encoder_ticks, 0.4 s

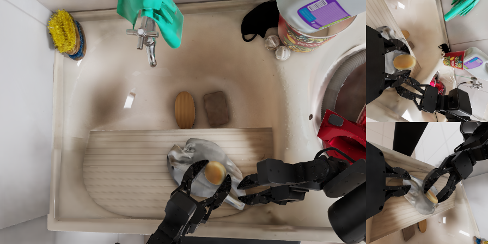R joints -5 -42 37 -132 -1 51 67, 206 -19 6, -27 68 -68, 96 9 -28, 18. L joints 43 19 -21 -157 -6 55 -8, 257 51 51, 64 -46 -62, -54 -84 7, 54. Camera 299 -1 850, 10 17 -98, 2 -99 -16
1994,1570,2473,543,2038,2627,2811,18,2535,2259,1809,259,1982,2674,1951,54

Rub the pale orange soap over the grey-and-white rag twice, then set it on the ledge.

1997,1571,2477,548,2041,2623,2808,19,2535,2259,1809,259,1982,2674,1951,13
